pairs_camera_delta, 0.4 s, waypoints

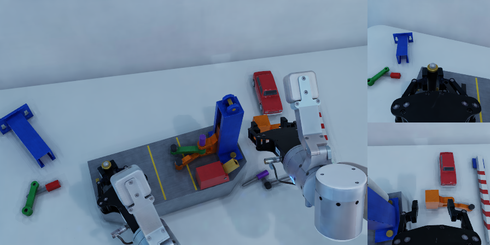R 161 8 742, -14 -38 92, 98 -15 9, 50. L -129 85 692, -54 -60 58, 83 -47 30, 16. Camera 731, 0 -55 -84

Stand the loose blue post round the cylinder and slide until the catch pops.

R: position x=+0 y=+0 z=+0 grip=-1 | L: position x=+1 y=+2 z=+0 grip=+12
